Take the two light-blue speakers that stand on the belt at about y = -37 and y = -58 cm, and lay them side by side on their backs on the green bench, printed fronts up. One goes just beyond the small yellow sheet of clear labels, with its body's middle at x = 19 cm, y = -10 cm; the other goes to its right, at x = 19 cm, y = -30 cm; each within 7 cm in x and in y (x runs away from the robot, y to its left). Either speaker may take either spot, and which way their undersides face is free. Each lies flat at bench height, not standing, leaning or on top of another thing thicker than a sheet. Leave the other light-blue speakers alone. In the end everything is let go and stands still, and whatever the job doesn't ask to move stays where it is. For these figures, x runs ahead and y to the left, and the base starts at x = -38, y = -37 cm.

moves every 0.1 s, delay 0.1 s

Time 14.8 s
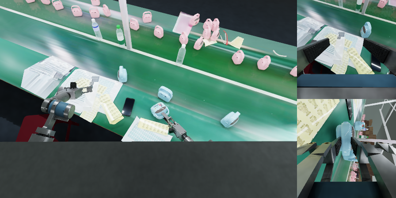C561 R525738349449534579481406529047e595640243 L397691380498569572600501503093e394639237 E500561

R501500499500500500540
R500500499500500500530
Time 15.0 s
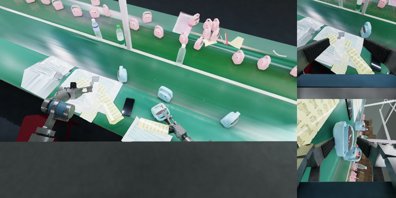C561 R525738348449535579481406529072e596640243 L397691380498569572600501503093e394639237 E500561

R499501500500500500519
R501501500500500500506
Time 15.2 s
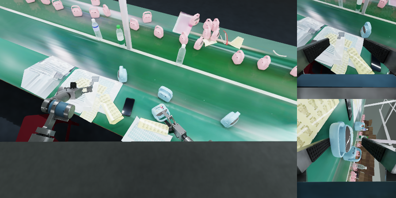C561 R525738348449535579481406529090e595640243 L397691380498569572600501503093e394639237 E500561

hold
hold
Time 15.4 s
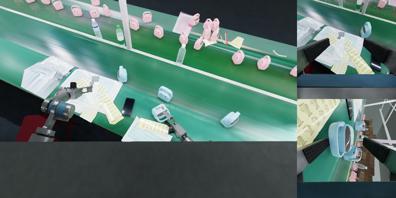C561 R525738348449535579481406529090e596640243 L397691380498569572600501503093e394639237 E500561

hold
R503500495
R506499490
R512495482
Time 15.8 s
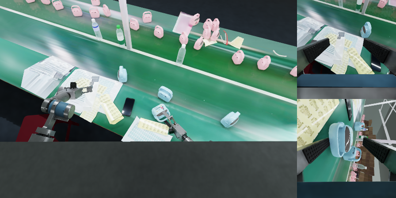C561 R526737346449534579481406529090e598640241 L397691380498569572600501503093e394639237 E500561

R517491477
R527479475495503496500
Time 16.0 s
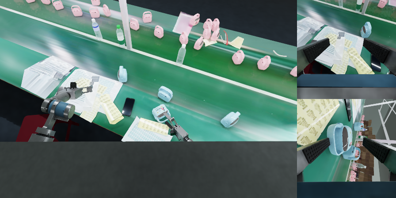C561 R529735342449534579482406529090e604640234 L397691380498569572600501503093e394639237 E500561

R533465477491505492500
R541460483487506487500
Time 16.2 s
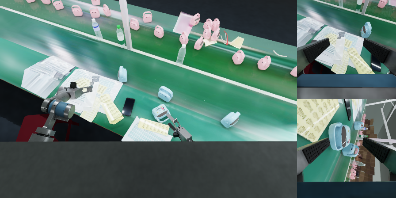C561 R535727338454541579478409535090e614637223 L397691380498569572600501503093e394639237 E500561

R548464490484507484500
R551466496484506485500
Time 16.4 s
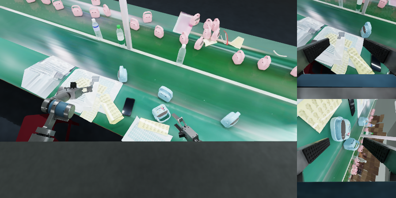C561 R545719337464555575469417546090e620633213 L397691380498569572600501503093e394639237 E500561

R555471498483505485500
R559477502484503486500
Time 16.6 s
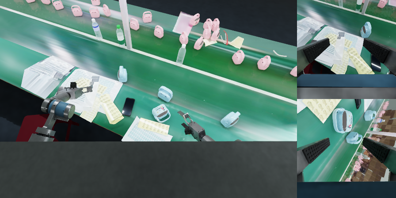C561 R556713336473568568462427557090e623631212 L397691380498569572600501503093e394639237 E500561

R558479504485502487500
R561483506486501488500
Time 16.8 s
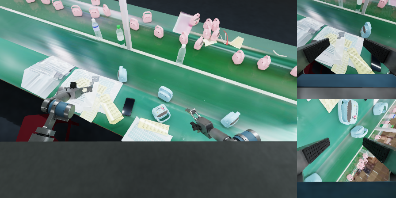C561 R569709336481577560457438566090e628630216 L397691380498569572600501503093e394639237 E500561

R561485508486500490500
R564490508486500492500
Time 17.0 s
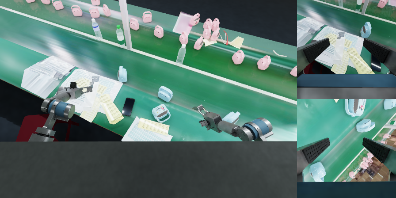C561 R581706337487585552452449571090e634629224 L397691380498569572600501503093e394639237 E500561

R563491508487499493500
R564495507486499493500
